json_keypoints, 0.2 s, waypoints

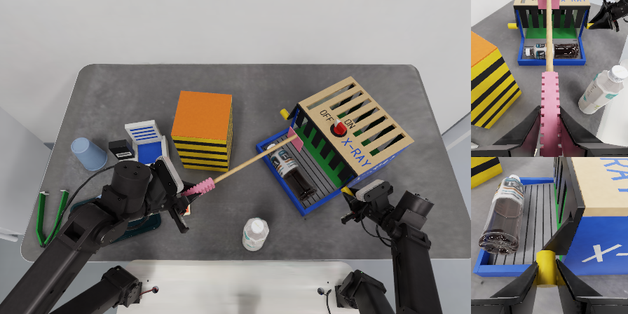R 266 -313 107, 70 42 -58, 51 -86 1, 20. L 212 106 260, 40 -66 -64, -85 -52 0, 18. Camera 2 8 893, 43 1 -90, 2 -100 0
{"right": {"points": [182.1, -362.4, 175.9, 256.1, -295.4, 106.4, 276.6, -329.7, 106.7]}, "left": {"points": [163.8, 184.9, 337.0, 195.9, 96.3, 260.3, 228.3, 116.2, 260.3]}}

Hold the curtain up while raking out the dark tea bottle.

{"right": {"points": [182.8, -363.0, 175.9, 249.7, -283.8, 107.1, 283.4, -340.2, 106.4]}, "left": {"points": [163.9, 184.9, 336.9, 203.5, 101.0, 260.2, 220.6, 111.4, 260.2]}}
